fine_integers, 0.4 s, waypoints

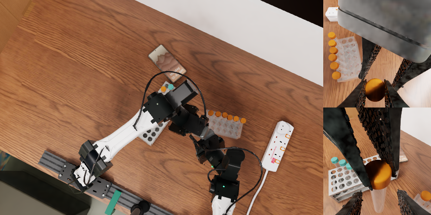R 333 -62 229, 46 80 -38, 86 -51 -2, 38. L 338 -54 272, -5 -68 -73, -100 5 2, 20. Camera 159 -11 1470, 16 8 -98, 44 -90 0
33328,-6235,22871,-19386,-10871,-12809,3756,33786,-5380,27214,17382,-18050,6630,1999

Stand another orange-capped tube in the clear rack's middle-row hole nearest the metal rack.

33231,-6252,23170,-19325,-10924,-12926,3711,33798,-5396,27249,17370,-18053,6646,1516
